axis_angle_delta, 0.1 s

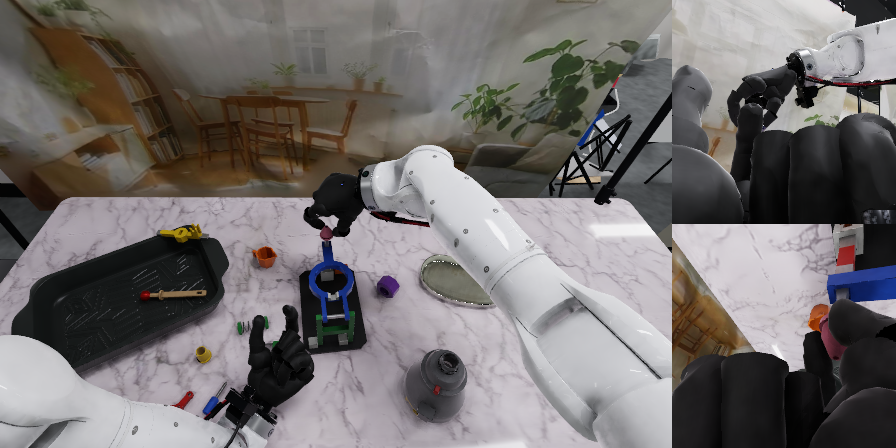R 582 4 162, -20 17 -96, -68 -74 1, 15, tips -10 -136 183, -1 -165 193, -24 -135 99, -2 -129 88, 10 -129 84. L 396 89 155, 68 30 67, 46 -89 -7, 31, tips -17 135 199, -3 170 190, -23 135 90, -9 132 79, 7 126 76. Camera 96 -11 705, 68 0 -73, 0 -100 1

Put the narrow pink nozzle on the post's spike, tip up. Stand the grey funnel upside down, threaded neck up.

right position: 0.0 0.1 -0.7; rotation: -0.87 -0.48 -0.11 0.9; gripper: 0.7; thumb: -0.1 0.0 0.0; index: 0.0 0.0 0.0
left position: 0.0 0.0 0.0; gripper: 3.4; thumb: 0.1 0.0 0.0; index: 0.0 -0.1 0.0
